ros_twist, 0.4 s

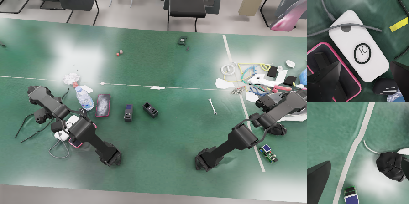R 218 -527 150, 20 -12 -97, 40 -90 20, 86. L 164 519 112, -6 13 -99, 90 44 0, 63. Camera -157 24 921, 49 2 -87, 5 -100 1

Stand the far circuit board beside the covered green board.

right_twist: {linear: {x: -0.177, y: -0.081, z: -0.066}, angular: {x: 0.25, y: 0.15, z: 0.24}}
right_gripper: {position: 0.086}
left_twist: {linear: {x: 0.000, y: 0.000, z: 0.000}, angular: {x: 0.00, y: 0.00, z: 0.00}}
left_gripper: {position: 0.062}
